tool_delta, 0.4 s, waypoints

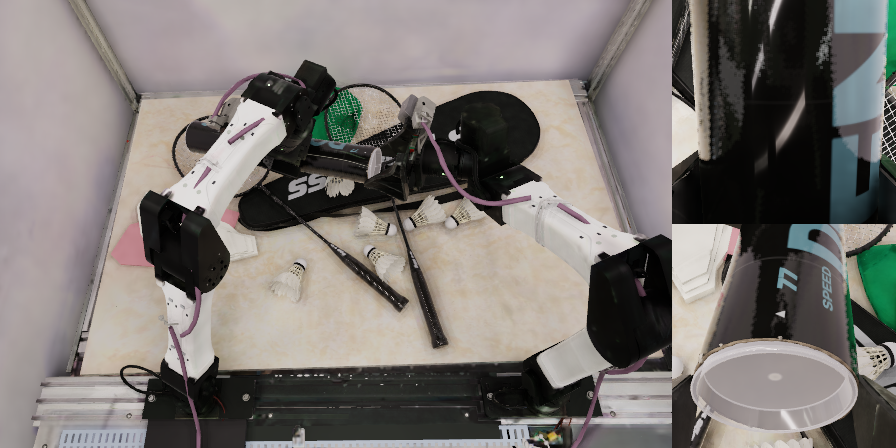R 44 710 507, -94 18 29, 30 2 95, 65. L -117 756 572, -33 85 41, 28 -33 90, 63. Camera 953, -3 88 48, 100 4 0

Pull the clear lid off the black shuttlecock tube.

R498501477498500500485 L512498506502506499460
